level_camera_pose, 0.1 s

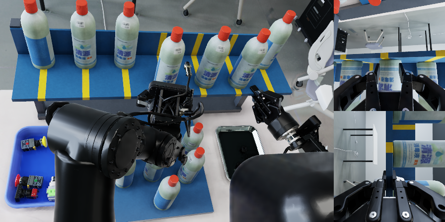R 386 670 567, -49 0 87, 0 -100 0, 14. L 105 639 500, 8 50 86, -100 1 9, 42. Camera 994, 14 82 56, 99 -17 0
R597668392451500587500400500014 L526660375508550586400501509042

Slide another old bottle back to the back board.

R597668392451500587500400500000 L526660379508550586400501508042
